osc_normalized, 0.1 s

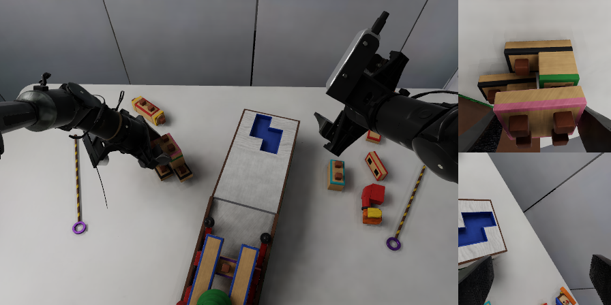R 362 -166 278, 82 27 -51, 56 -53 64, 82. L 399 163 74, 24 -49 -84, 84 53 -7, 63. Camera -35 5 665, 58 1 -81, 1 -100 0

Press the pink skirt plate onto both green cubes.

[0.000, 0.000, 0.000, 0.000, 0.000, 0.000, -0.74, 0.002, -0.001, -0.004, 0.028, -0.004, -0.001, -0.07]
